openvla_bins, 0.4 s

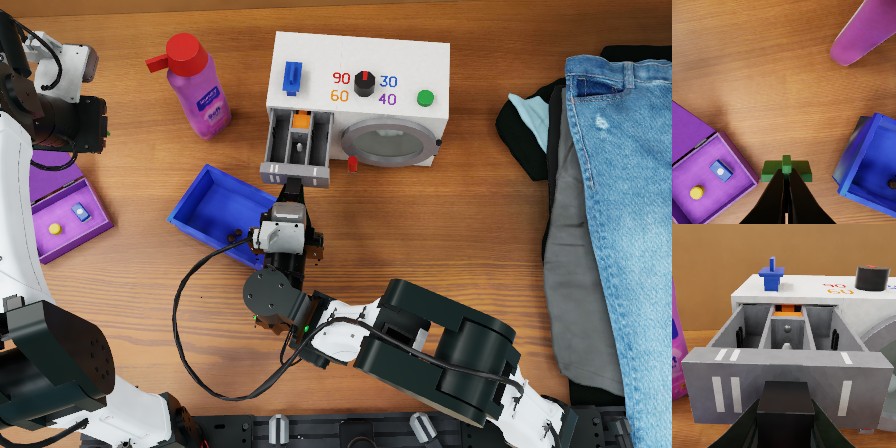R -61 -46 811, 9 -94 33, 100 9 -3, 20. L -325 -127 755, 4 -9 100, 100 7 -3, 3. Camera 894, 0 -33 -95

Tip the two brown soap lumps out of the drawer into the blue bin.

128 127 129 128 128 128 0 128 128 128 128 128 128 0
